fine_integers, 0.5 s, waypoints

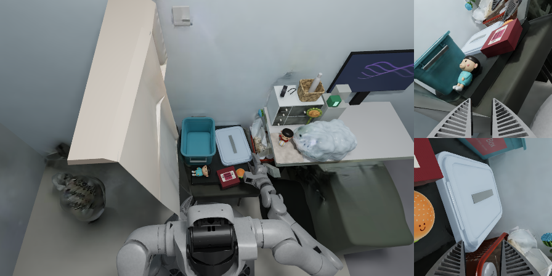R 498 -282 53, 89 9 -45, 46 -21 86, 56. L 265 72 51, 84 -36 -41, -54 -57 -62, 30. Camera -128 21 1352, 52 -3 -86, -5 -100 1
49788,-28183,5257,17262,14646,11433,5650,26524,7245,5058,-20950,13502,-15894,2960

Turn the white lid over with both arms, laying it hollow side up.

49508,-28957,3940,15314,15743,11026,5686,27369,5941,5490,-20945,13823,-15756,3003
